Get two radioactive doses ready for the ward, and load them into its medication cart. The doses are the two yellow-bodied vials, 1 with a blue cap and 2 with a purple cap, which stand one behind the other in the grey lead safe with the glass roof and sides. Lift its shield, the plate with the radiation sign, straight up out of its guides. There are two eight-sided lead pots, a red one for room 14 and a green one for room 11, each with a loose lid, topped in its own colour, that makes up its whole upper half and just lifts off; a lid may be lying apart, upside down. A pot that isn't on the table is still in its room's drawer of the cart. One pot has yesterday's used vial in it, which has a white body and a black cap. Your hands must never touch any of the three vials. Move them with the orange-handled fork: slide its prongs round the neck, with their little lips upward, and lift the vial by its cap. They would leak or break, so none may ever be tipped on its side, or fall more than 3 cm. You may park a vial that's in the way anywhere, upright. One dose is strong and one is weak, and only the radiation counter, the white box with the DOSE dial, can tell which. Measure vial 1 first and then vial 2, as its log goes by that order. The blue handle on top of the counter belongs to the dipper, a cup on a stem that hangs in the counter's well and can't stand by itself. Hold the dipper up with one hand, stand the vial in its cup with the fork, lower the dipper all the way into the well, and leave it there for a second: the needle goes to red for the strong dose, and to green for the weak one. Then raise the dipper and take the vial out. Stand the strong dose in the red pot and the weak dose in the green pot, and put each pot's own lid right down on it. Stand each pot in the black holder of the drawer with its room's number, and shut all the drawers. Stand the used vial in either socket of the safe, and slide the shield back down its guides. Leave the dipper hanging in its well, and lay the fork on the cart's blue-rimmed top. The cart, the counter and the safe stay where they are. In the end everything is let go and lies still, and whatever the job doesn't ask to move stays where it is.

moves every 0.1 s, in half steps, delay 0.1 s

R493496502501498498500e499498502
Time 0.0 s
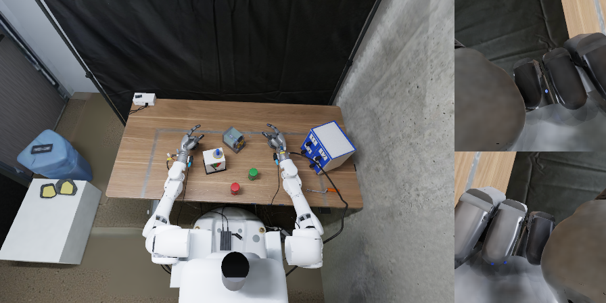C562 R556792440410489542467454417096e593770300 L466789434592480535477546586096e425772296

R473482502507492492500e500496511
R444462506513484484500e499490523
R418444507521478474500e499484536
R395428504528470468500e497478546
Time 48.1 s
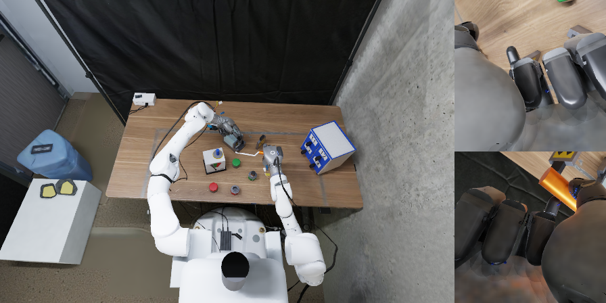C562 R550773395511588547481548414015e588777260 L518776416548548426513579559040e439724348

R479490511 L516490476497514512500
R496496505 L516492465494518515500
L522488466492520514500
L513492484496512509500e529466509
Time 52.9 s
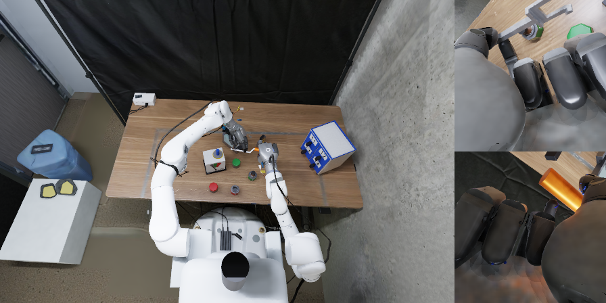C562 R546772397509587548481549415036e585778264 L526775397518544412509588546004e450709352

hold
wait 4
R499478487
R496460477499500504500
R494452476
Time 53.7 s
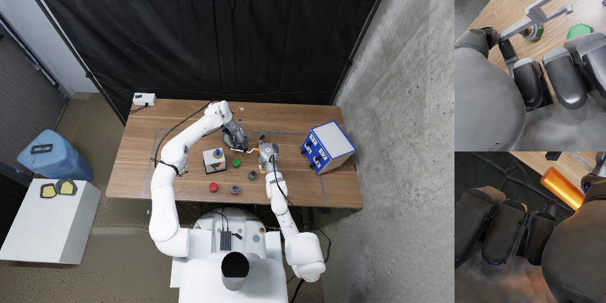C562 R546769396509587548481548415038e585778264 L526775397518544412509588546004e449709352

R497468486
R498480493496494516500 L499502502514500497498
R501488496490492531500 L500502504530500495498
R514490503491494535500 L497500501535502492498e413488487
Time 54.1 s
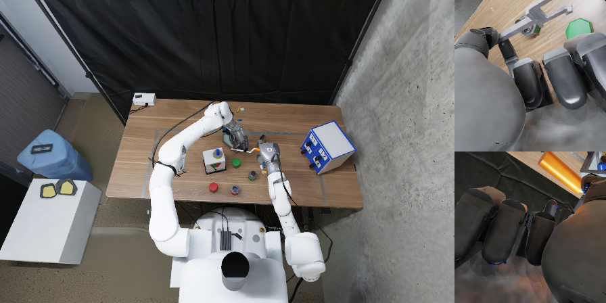C562 R544764393499589545480544413038e585778265 L527776398519551416509584553004e445709352

R516498508491494535500 L498500499535502492498e420492484
R517504511489494532500 L493502502536502495498
R519508512488494532500 L496500500537502493498
R517506511489494534500 L499500497536502490498
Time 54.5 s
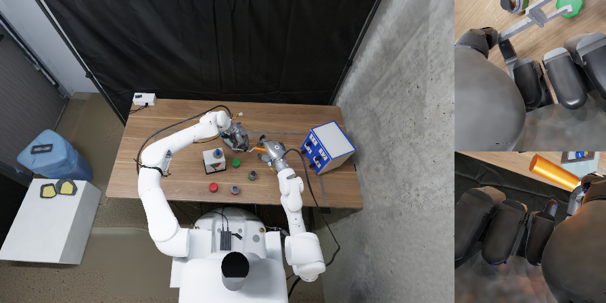C562 R544764394473589537476531408038e585778265 L527776400522570432514567573004e430709349

R517506511489494534500 L499502497535502492498
R517508511489494534500 L498504499535502492498
R516508513489494534500 L501504498535502492498
R516508513489494534500 L499506497535500492498
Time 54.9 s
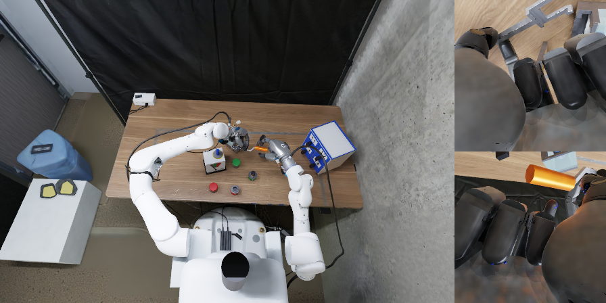C562 R545765395449582527476517404038e584779267 L527776401526584453518544588004e420711344

R515508512489492534500 L500506496535502492498
R513508511487492534500 L498510493534502494498
R515510512487494534500 L498512493534502494498
R510506508494496521500 L500512494533502493498
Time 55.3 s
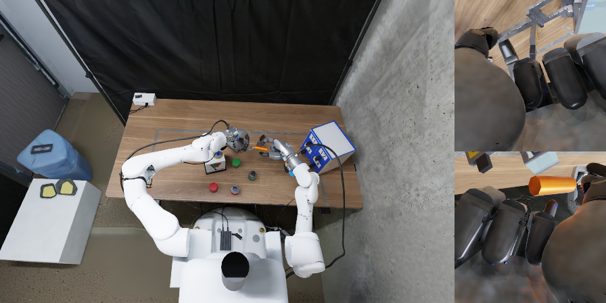C562 R547766396429568517480503402038e583779270 L527776403530593477520517596004e413715339

R507504505498500506500 L500512496533500493498
L498512493519500497498
L498512489
L499504497
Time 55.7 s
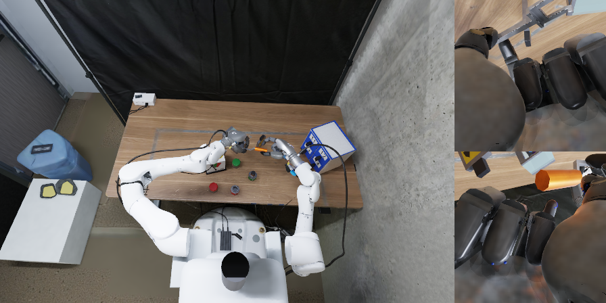C562 R548767397425565515480500402038e582779271 L527777403533594494520499598004e409719335

hold
hold
R488510504497500501500
R480518507497500503500
R478520506497500503500
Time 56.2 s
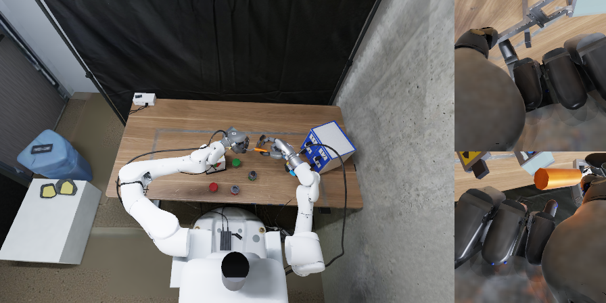C562 R547767397425565515480500402038e582779272 L527778403533594494521499598004e409719335

R485516505
R486512503
R489512502497500501500
R489514502
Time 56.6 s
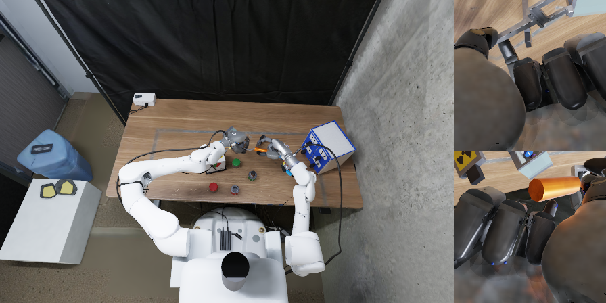C562 R544770399425564514480498402038e580779272 L527778403533594494521499598004e409719335

R489514502
R489512502
R491510501
R496508500
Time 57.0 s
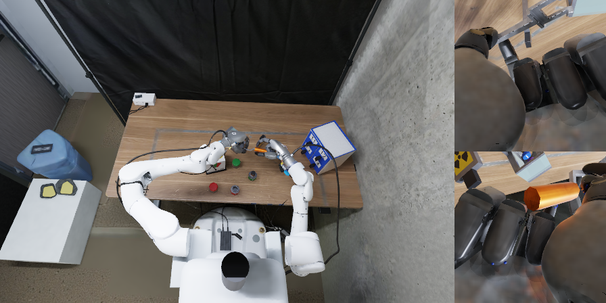C562 R541772399424564513480497402038e579780272 L527778403533594494521499598004e409719335

R498506499
R500506500
R500506500
R500504500
hold
